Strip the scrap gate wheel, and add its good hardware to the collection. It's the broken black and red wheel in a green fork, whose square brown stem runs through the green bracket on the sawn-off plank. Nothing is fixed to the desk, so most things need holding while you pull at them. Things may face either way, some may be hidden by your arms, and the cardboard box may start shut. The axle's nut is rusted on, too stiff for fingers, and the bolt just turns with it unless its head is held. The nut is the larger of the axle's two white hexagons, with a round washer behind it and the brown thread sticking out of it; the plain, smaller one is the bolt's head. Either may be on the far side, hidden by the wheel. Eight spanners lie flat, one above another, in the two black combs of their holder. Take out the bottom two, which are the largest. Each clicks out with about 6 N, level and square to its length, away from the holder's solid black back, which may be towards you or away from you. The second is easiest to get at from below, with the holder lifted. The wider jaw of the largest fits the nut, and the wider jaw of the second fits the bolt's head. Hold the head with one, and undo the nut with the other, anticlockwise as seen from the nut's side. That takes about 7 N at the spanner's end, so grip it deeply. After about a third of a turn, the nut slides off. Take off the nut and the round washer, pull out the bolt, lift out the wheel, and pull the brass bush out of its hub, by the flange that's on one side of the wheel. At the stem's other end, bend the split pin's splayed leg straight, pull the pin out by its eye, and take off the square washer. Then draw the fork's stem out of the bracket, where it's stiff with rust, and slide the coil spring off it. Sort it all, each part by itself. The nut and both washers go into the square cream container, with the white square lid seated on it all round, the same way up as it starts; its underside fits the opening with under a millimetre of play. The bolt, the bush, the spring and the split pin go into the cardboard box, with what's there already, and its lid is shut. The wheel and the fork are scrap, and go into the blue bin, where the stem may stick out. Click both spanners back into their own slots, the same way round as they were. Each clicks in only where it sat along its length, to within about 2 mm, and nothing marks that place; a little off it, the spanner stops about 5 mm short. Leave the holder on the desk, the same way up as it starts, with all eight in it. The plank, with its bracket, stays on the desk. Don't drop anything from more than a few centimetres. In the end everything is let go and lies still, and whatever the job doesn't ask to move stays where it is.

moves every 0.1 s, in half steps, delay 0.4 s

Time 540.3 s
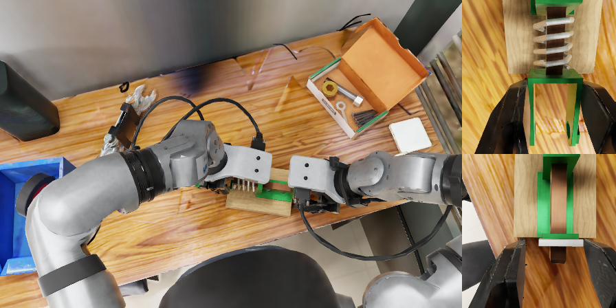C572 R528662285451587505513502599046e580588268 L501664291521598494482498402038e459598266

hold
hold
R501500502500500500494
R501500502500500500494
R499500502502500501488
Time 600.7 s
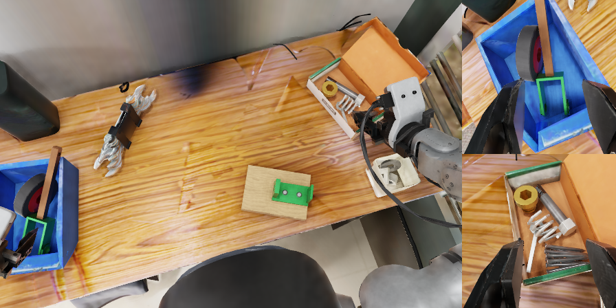C572 R563657325468563571593505537050e584593263 L420644270505579561590523463046e437593200

R539494502507510514508 L499494504
R530488510508508515500 L499494504
R513470528516504517500 L499494504
R504458538518504517500 L499496502
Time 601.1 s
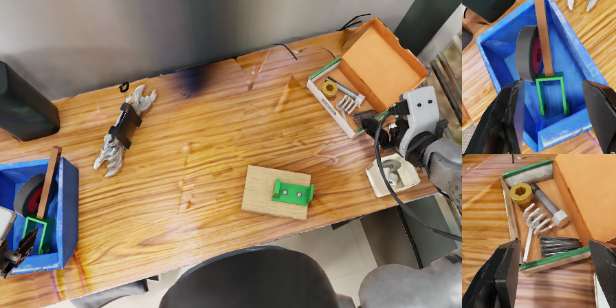C572 R568657322466559573593511534059e585593261 L420644270505579561590523463046e437593200

R501462533517502513500
R505470528511502511508 Le501490504
R506478524510502509508 Le501490504
R515488514504506507500 L501496504
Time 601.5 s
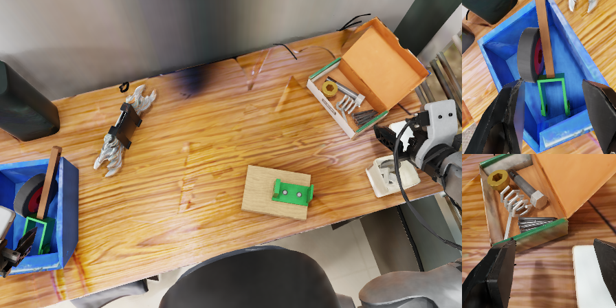C572 R575660319467557575594518528063e587597258 L420643271505578562590524463046e437593200

R513488514504504507500 L501492511
R511490511504504507500 L500498506
R511492513504504507500 L501498504
R512494509502504507500
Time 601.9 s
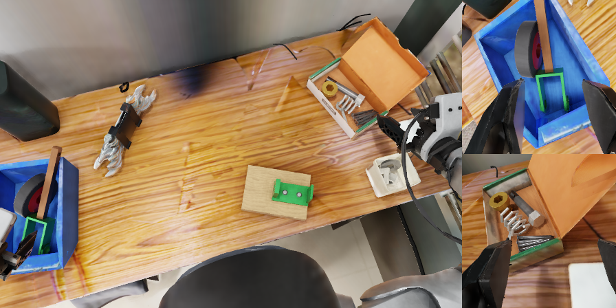C572 R576657323465551578593522528070e588600256 L420644270504580560589524462046e437592200

R512494507503504505500
R512494507503504505500
R512494507503504505500
R512494507500504506500
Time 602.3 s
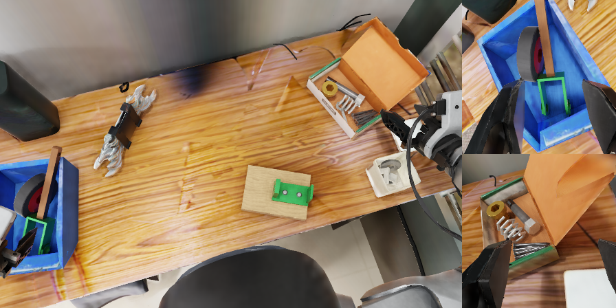C572 R578656325464548580593526526070e589602255 L420643270504579561589525462046e437592200

R512494507501504504500e504518486
R512494507503504505500e504520485
R512492509503502503500
R509484513505500503500
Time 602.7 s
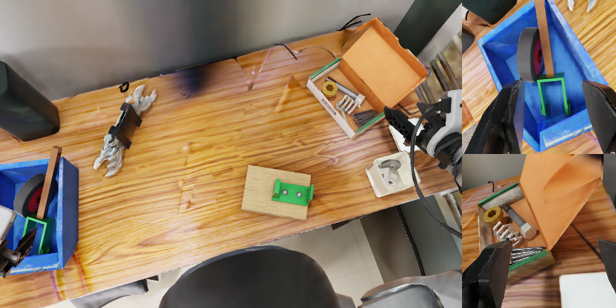C572 R580656326464546581593528525070e589604254 L420643271505579561589524462046e437592200

R507490506
R503492505
R501492504e503510490
R499494502e503508490
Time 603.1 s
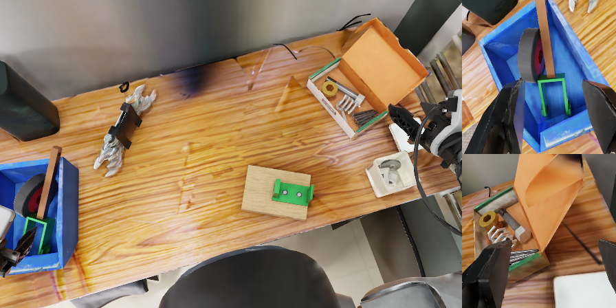C572 R582656327464545582592532523070e589607252 L420643271504579562589524463046e437592200

R501492502
R503488505
R503490503
R501490502
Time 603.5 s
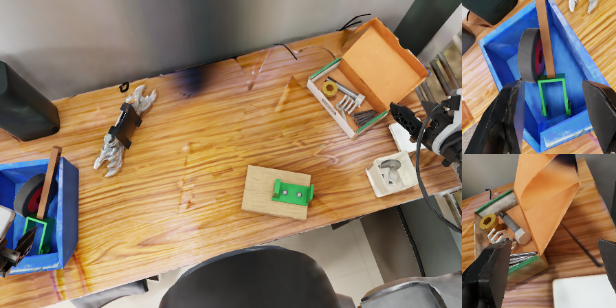C572 R582656327463544582591533523070e589609252 L420643271504579562589524463046e437592200

R501490502
R501492502
R501492502
R501492502
R501492502
R501492502
R499494502
R499494502
R499494502
R500494500
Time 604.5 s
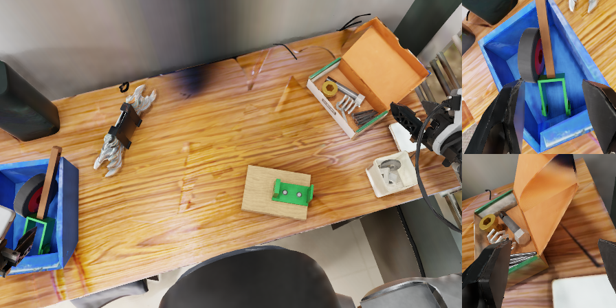C572 R582656327464544582592533523070e589609252 L420643271504579562589524463046e437592200

R499494502
R499494502
R499494502
R499494502
R499494502
R499494502
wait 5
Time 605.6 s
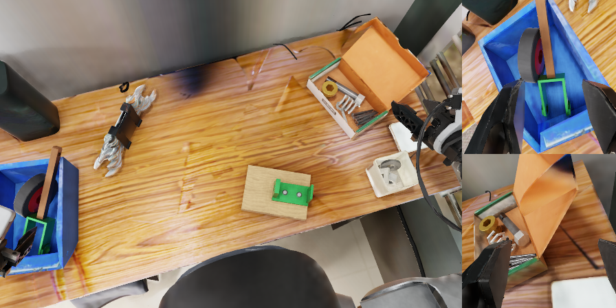C572 R583655327464544582592532523070e589609252 L420643271504579562589524463046e437592200

hold
R494502509
R489502520
R483504526
R489514520
R487514517
R484510521e492526508
R479506523e491526510
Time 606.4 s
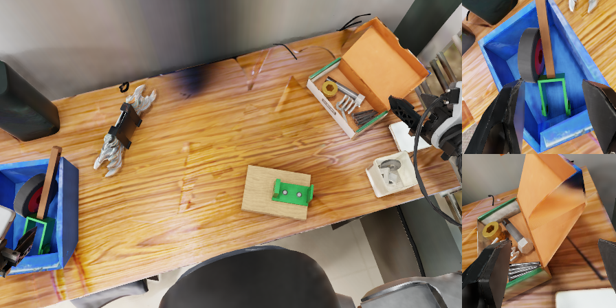C572 R581654330463542583591532524070e589610253 L420643271504579562589524463046e437592200

R484502521
R476478504500494494500
R465468482496490491500
R455466475495486488500
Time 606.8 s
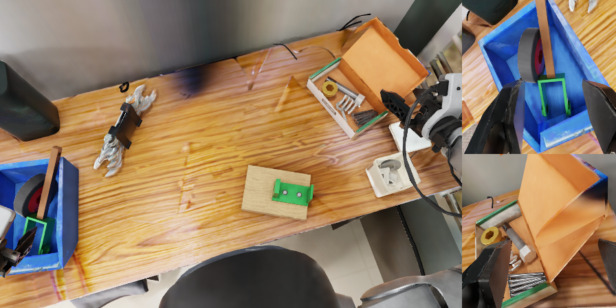C572 R578656333463544582591533524070e588612255 L420643271504579562589524463046e437592200

R453470483498486493500
R456478486497488495500
R462482486498488493500e505486491
R464482486498488493500e503488490
